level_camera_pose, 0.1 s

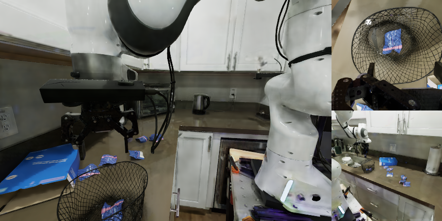R -138 175 282, -1 100 2, -94 -1 -34, 88. Camera 365, 0 23 97, 100 -1 0
R465544321499600502406499466088

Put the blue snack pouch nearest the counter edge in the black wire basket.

R466544320500600500406500465088
